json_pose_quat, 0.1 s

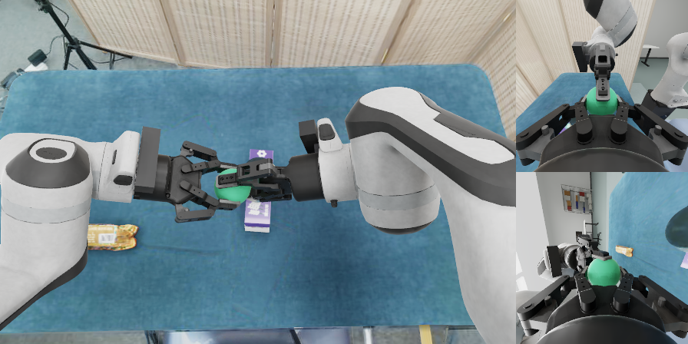R 421 63 283, -7 95 -31, 2 -31 -95, 58. L 423 66 284, 6 -93 -37, -100 -7 0, 51. Camera 220 5 843, 38 3 -92, 5 -100 -1
{"right": {"position": [0.421, 0.063, 0.283], "rotation": [0.589, -0.807, -0.030, 0.022], "gripper": 0.058}, "left": {"position": [0.423, 0.066, 0.284], "rotation": [0.384, 0.606, -0.565, 0.408], "gripper": 0.051}}

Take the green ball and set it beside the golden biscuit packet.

{"right": {"position": [0.424, 0.042, 0.289], "rotation": [0.590, -0.807, -0.030, 0.021], "gripper": 0.085}, "left": {"position": [0.424, 0.068, 0.284], "rotation": [0.383, 0.606, -0.565, 0.408], "gripper": 0.011}}
